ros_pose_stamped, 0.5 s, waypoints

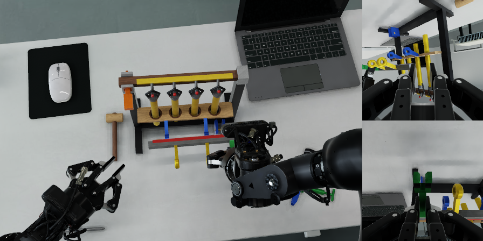R 378 -87 167, 46 0 -89, 0 100 0, 11. L 368 174 173, 69 -61 -40, 69 71 12, 25. Camera 93 54 1212, 33 -3 -94, -9 -100 0
right_pose: {position: {x: 0.3784, y: -0.0875, z: 0.1667}, orientation: {x: 0.002, y: 0.972, z: -0.001, w: 0.236}}
right_gripper: {position: 0.0110}
left_pose: {position: {x: 0.3680, y: 0.1738, z: 0.1726}, orientation: {x: 0.346, y: 0.762, z: -0.159, w: 0.524}}
left_gripper: {position: 0.0246}

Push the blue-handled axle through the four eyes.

right_pose: {position: {x: 0.4258, y: -0.0821, z: 0.1811}, orientation: {x: -0.001, y: 0.956, z: -0.001, w: 0.295}}
right_gripper: {position: 0.0000}
left_pose: {position: {x: 0.3134, y: 0.2815, z: 0.1447}, orientation: {x: 0.557, y: 0.753, z: -0.139, w: 0.323}}
left_gripper: {position: 0.0247}
